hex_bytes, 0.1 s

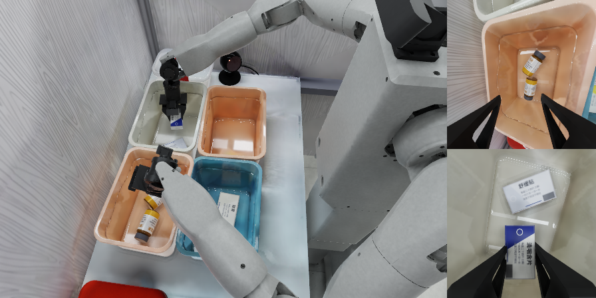R -187 956 773, 1 96 -28, -100 -1 -9, 43. L -213 817 404, -34 90 28, 91 38 -14, 71. Camera 1030, 0 84 55, 100 0 0

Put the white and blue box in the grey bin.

7FA80D8388008008008C5800800800800800800331
